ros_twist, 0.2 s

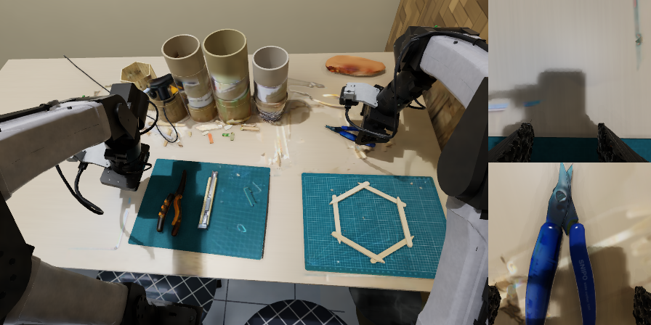R 480 -191 33, 6 25 -97, 98 -20 1, 89. L 267 340 58, 0 40 -92, 100 2 1, 45. Camera 44 2 572, 49 14 -86, 15 -99 -8

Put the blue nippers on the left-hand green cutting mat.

right_twist: {linear: {x: 0.004, y: 0.000, z: 0.007}, angular: {x: 0.00, y: 0.00, z: 0.00}}
right_gripper: {position: 0.090}
left_twist: {linear: {x: 0.003, y: 0.002, z: -0.007}, angular: {x: 0.00, y: 0.02, z: 0.00}}
left_gripper: {position: 0.045}
